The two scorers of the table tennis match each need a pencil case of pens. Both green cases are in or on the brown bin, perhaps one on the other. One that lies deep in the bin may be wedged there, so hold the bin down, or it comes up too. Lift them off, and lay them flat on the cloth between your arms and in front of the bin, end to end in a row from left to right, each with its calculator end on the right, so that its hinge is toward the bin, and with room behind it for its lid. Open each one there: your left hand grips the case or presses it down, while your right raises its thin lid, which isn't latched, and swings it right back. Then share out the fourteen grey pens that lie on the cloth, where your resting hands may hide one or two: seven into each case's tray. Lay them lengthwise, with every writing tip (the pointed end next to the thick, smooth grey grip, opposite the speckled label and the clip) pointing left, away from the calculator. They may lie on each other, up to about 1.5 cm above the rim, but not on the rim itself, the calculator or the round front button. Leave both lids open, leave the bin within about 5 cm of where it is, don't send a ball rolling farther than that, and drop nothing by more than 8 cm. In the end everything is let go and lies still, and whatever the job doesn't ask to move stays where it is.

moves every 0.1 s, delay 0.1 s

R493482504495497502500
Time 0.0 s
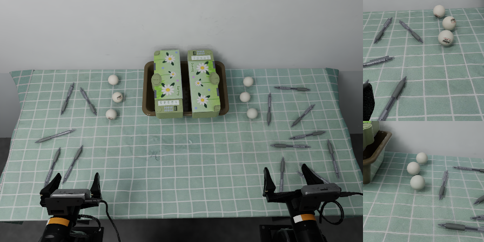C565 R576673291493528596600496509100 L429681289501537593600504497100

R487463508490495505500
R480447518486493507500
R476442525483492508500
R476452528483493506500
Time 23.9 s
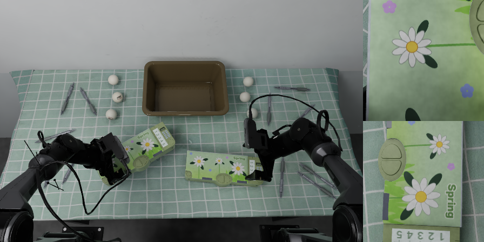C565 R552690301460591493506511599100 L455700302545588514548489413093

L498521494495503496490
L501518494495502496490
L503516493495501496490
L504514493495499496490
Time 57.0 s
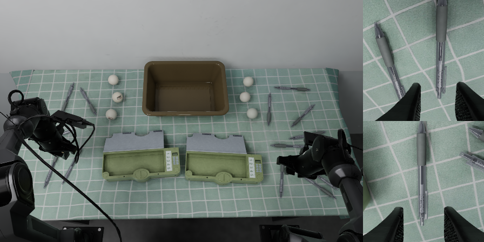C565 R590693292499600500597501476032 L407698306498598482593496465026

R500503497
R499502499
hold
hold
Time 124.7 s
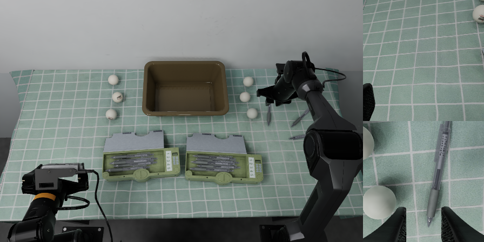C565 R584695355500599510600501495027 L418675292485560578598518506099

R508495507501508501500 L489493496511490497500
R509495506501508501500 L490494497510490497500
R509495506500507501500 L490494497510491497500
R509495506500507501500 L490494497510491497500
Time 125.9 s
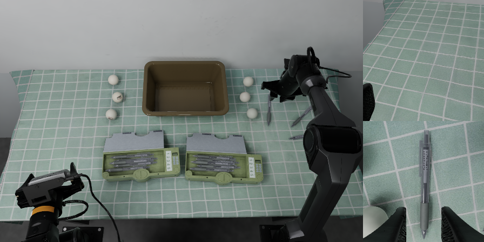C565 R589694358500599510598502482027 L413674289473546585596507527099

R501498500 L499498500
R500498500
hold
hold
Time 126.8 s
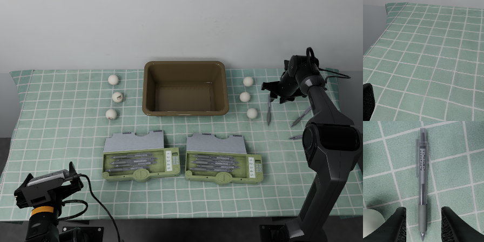C565 R589699358499600507598502480027 L413673289472545585596507527099

R499540499492499501500
R499535500495499500500
R499526502
R499519505
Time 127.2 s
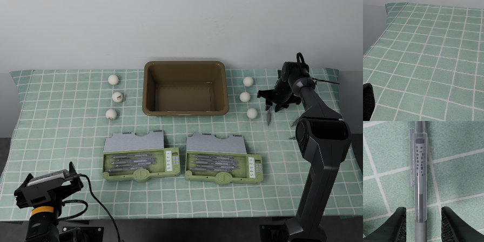C565 R589712356499600496598501480027 L413673289472545585596507527099

R498511506
R498505506
R498503505
R498502504
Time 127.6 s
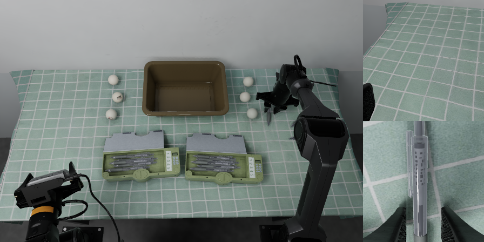C565 R590715357499600495598500480027 L413673289472545585596507527099

R498502503
R498503503
R498502503501499500479
R498502501500499500479
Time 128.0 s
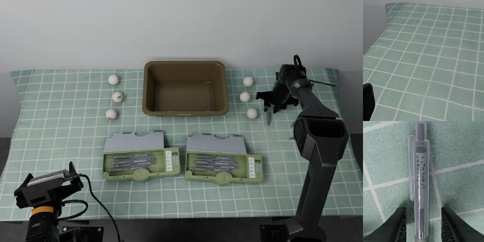C565 R589715358499600496598501480021 L413673289472545585596507527099

R499501500500499500492
hold
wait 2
R500484500
R500466500502500500500
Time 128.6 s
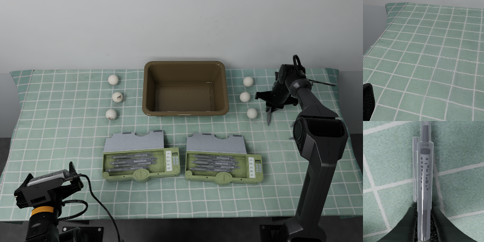C565 R589715358499600497598501481010 L413673289472545585596507527099

R500451500504500499500
R500442499507500499500
R500457499505501499500
R501476498
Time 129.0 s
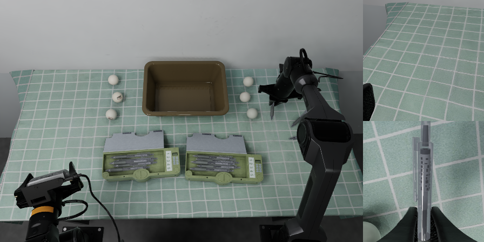C565 R589703359499600503598501481010 L413673289472545585596507527099

R501490496
R501494496
R501494496
R501494497
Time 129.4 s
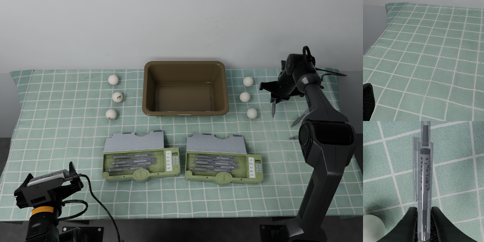C565 R589700359499600504598502481010 L413673289472545585596507527099

R501494498
R501495499
R501496500
R501498500
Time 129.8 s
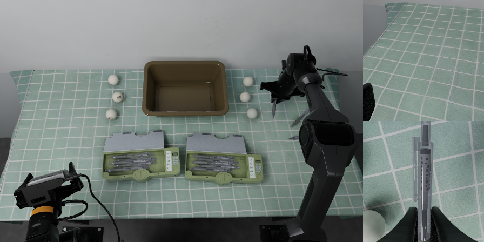C565 R589699359499600503598501481010 L413673289472545585596507527099

hold
hold
R490500490499507501500
R480499480498515501500
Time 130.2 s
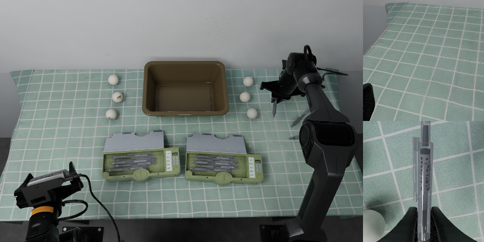C565 R589698358499600503598501480010 L413673289472545585596507527099

R472500472496521502500
R468502470496524502500
R468503470496524502500
R468503471496525502500
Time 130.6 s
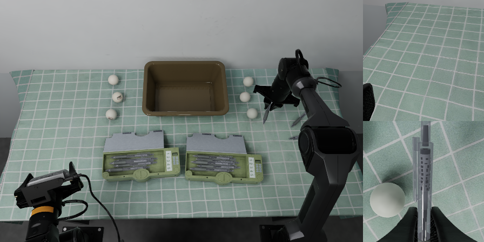C565 R580697349499600499591500459010 L413673289472545585596507527099

R468503471496525502500
R468503471497525502500
R467503470497525503500
R467503470496525503500
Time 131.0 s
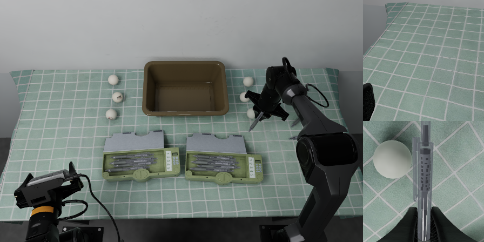C565 R571696338499600495577498436010 L413673289472545585596507527099

R466503470496526503500
R466503470496526503500
R466503470496526503500
R466503469496525503500
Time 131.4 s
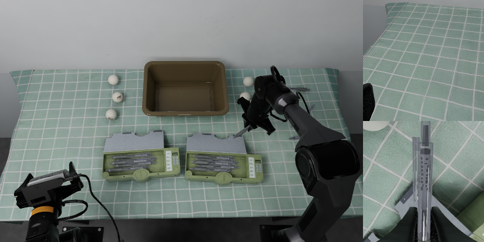C565 R560695328496600492556496417010 L413673289472545585596507527099

R466503469495525503500
R466503469495526503500
R468503470495525502500
R470504471496523502500
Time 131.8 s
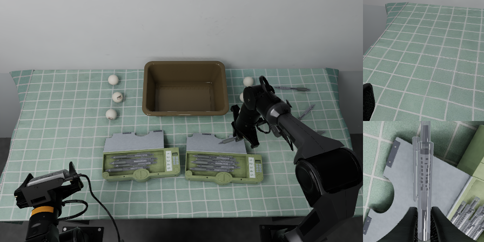C565 R549695318492599490531493405010 L413673289472545585596507527099

R475504475496520502500
R478504479497518502500
R482504482497515502500
R484505484497513502500
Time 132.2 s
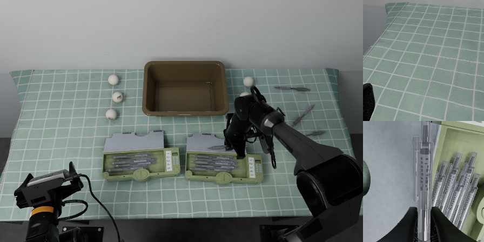C565 R541694310489599490510491401010 L413673289472545585596507527099

R487506486497510502500
R489507488498508502500
R491509490498506501500
R493510492498505501500
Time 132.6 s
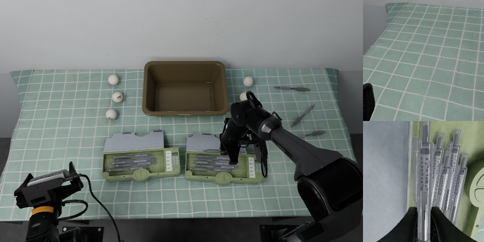C565 R537695306487599490500490401010 L413673289472545585596507527099

R495511494498504501500
R496513494498503501500
R497514495498503501500
R498515495
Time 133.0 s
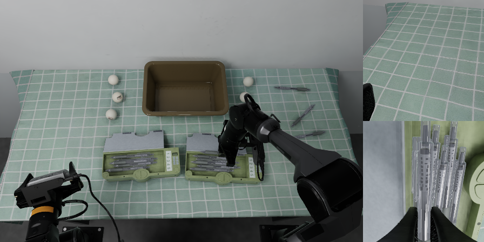C565 R536696306486598491497490401010 L413673289472545585596507527099

R498513495
R499511495
R499509495
R499509495
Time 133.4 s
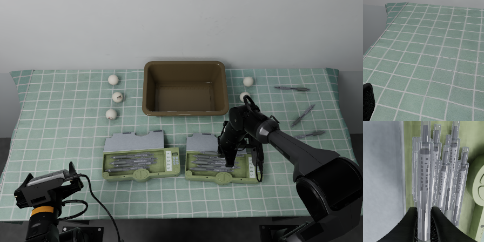C565 R536698306485598491496490401010 L413673289472545585596507527099

R499509495
R499509495
R499507496
R500504498
